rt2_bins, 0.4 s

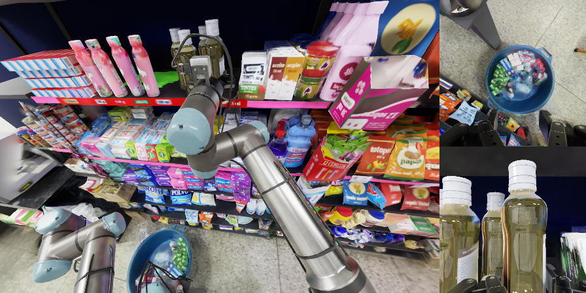R 572 85 1609, 100 0 0, 0 -100 0, 52. L 151 582 1013, 0 0 -100, -53 85 0, 56. Camera 80 -16 1773, 69 16 -70, 15 -99 -8

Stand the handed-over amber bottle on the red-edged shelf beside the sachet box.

0 128 128 117 128 128 128 219 128 128 128 128 128 128 92
